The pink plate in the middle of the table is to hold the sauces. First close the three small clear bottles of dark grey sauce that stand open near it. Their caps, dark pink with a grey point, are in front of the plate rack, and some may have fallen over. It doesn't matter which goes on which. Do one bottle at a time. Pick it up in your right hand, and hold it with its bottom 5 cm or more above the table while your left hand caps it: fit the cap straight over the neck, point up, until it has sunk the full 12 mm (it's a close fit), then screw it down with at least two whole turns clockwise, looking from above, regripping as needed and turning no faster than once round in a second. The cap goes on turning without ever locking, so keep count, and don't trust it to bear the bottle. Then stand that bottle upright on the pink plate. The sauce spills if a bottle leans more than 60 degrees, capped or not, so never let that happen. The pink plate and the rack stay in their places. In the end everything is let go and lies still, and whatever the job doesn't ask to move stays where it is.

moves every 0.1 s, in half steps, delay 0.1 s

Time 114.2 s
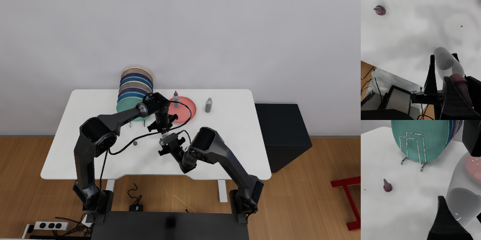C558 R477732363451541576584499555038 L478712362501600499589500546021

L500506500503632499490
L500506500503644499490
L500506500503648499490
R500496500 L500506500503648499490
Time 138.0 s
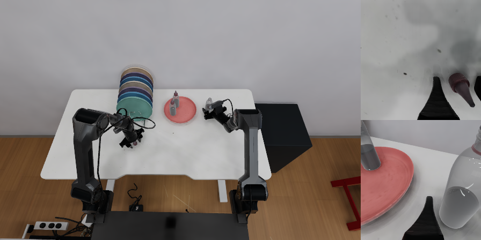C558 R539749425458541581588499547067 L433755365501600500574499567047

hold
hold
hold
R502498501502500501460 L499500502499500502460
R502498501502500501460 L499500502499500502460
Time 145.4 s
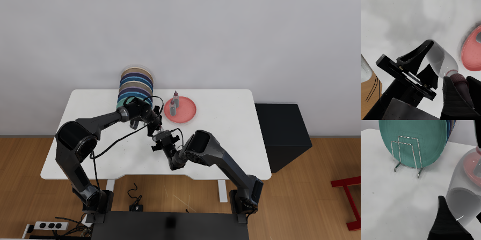C558 R471733369461542582590498544037 L472710367521596518519478596021

R497494501 L501506503482500522490
R496494500 L500506500479500527490
R496494500 L498508499481502526490
R496494500 L496508498482502525490
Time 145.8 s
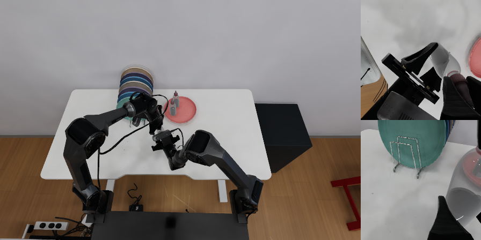C558 R471733369461542582590498543037 L473711367511599508521490597021

R496496500 L495510497485502519490
R497496501 L495510497490502515490
R498496499 L496508498494502511490
L496506498496500507490
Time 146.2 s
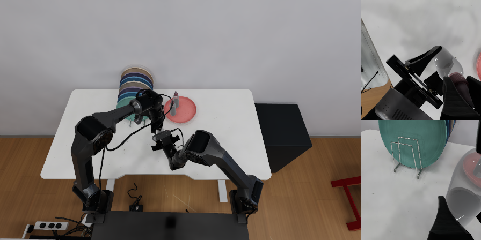C558 R471733369461541582590498544037 L472712367503600502522498598021

L498504499
hold
L500504500
hold
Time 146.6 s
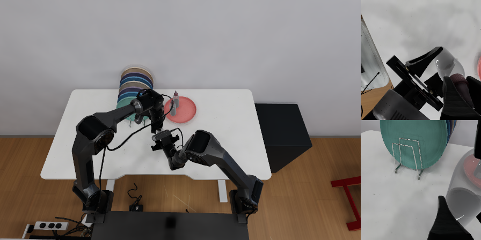C558 R470732369460541582590498544037 L472712367501600501521499598021

hold
hold
hold
hold
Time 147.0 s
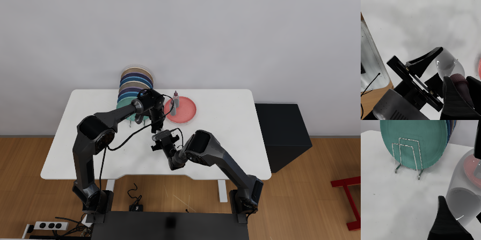C558 R470732369460541582590498544037 L472712367500600500522500598021

L500504500
L500506500
L500506500500548500490
L500504500502594501490
L500504500502632501490
L498506499502644501490
L498504499502648501490
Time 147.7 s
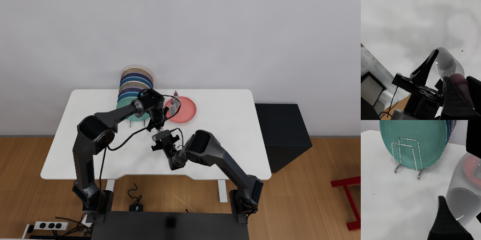C558 R471732369461541582590498544037 L472712367500600500565500576021

L498504499502648501490
L498504499502646501490
L498504499502646501490
L498504499502646501490
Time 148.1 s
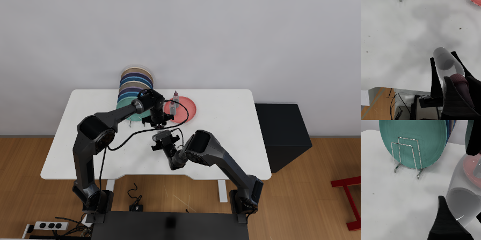C558 R471732369461541582590498544037 L471712367500600499600500505021

L497504501502646501490
L497504501502646501490
L497504501503648499490
L497502501503648499490
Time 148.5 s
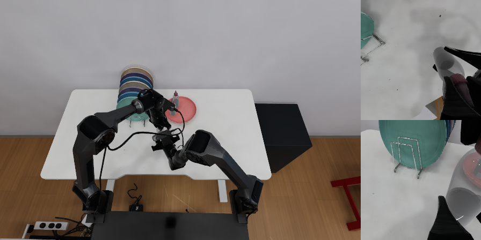C558 R471732369461541582590498544037 L471712368499600499571500430021

L497502501501646498490
L498504499500646500490
L498502499500646500490
L498502499500644500490
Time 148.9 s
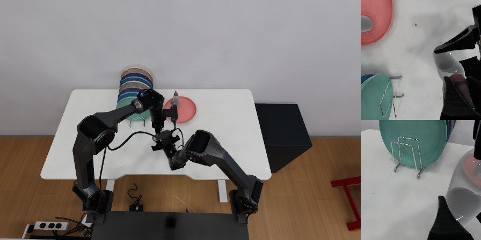C558 R471732369461542582590498544037 L472712368499600499497499400021

L498504499500644500490
L499502502501646498490
L500502500501646498490
L497496501500600500514
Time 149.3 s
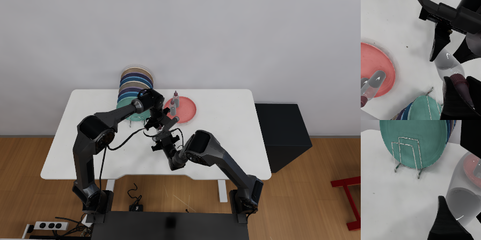C558 R471732369461541582590498544037 L472712368498600500425498434021

L497490501500552500514
L497490501499468497512
R503508499 L498490499499408497500
R504512497 L496492498497368496500
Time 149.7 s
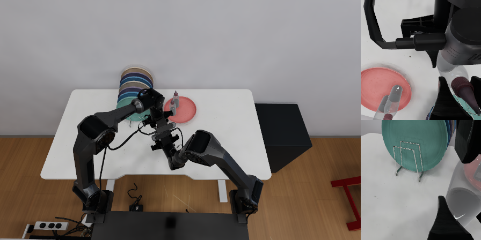C558 R470731369460539583590498544037 L472712369499600500413499451034

R504510497 L496492498497354496500
R504510497 L496492498497352496500
R504510497 L496492498497350496500
R503510499 L496492498497350496500
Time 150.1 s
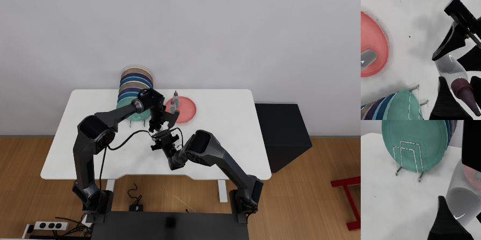C558 R470731369460539583590498544037 L472712369499600500473499404034

R503510499 L495492497497350496500
R503508499 L495492497497350496500
R503506499 L495492497497350496500
R503504499 L496492495497350496500
